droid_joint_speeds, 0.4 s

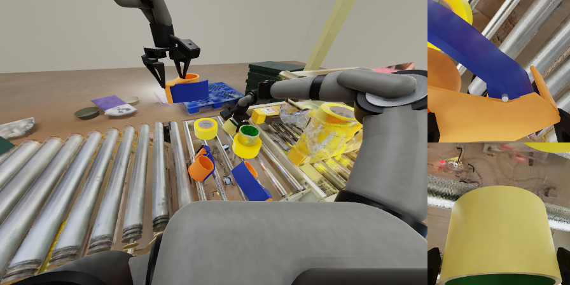R joints 49 169 73 -88 52 -3 -57, 595 -49 40, 12 25 -96, 81 53 24, 88. L joints -105 52 -74 -81 17 -12 -95, 489 194 287, 1 -1 -100, -83 56 -1, 82. Torso joints 393. Base. Camera 60 61 417, 72 -2 -69, 0 -100 2

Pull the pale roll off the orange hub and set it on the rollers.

[-0.01, 0.00, 0.00, 0.00, 0.00, 0.00, -0.05, 0.00, 0.00, 0.00, 0.00, 0.00, 0.00, 0.00, 0.00, 0.53, 0.000, 0.000, 0.000, 0.000]
